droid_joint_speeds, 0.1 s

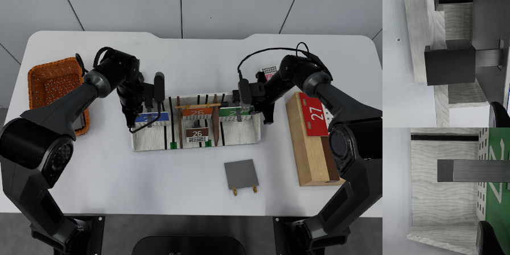R joints 8 110 -73 15 54 -96, 364 -192 118, 2 26 -97, 100 8 4, 24. L joints -25 109 -80 -1 64 64, 336 159 149, -1 2 -100, -100 -7 1, 18. Camera -5 3 877, 37 -1 -93, 0 -100 1

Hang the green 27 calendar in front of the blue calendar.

[0.00, 0.00, 0.00, 0.00, 0.00, 0.00, 0.76, -0.01, -0.01, 0.03, 0.00, -0.02, -0.01, 0.81]
